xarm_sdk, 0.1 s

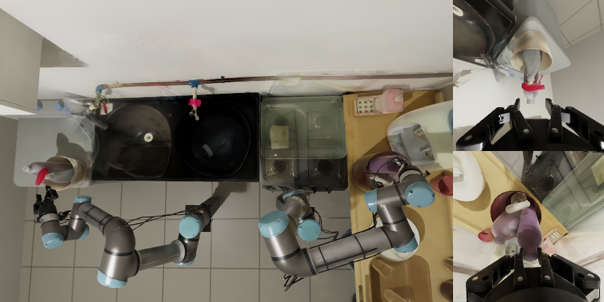R 336 -651 442, 36 -37 -86, 71 70 -1, 35. L 175 1071 333, 69 60 -41, -67 74 -4, 63. Camera 299 3 1531, 8 9 -99, 1 -100 -9
right.set_servo_cartesian([335.8, -651.4, 442.1, -179.4, 31.1, 134.9])
right.set_gripper_position(342)
left.set_servo_cartesian([175.1, 1071.0, 333.1, -175.1, 65.5, -133.7])
left.set_gripper_position(614)

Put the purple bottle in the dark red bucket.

right.set_servo_cartesian([336.8, -651.4, 422.0, -179.3, 31.2, 135.0])
right.set_gripper_position(0)
left.set_servo_cartesian([175.2, 1071.1, 333.2, -175.0, 65.4, -133.6])
left.set_gripper_position(617)
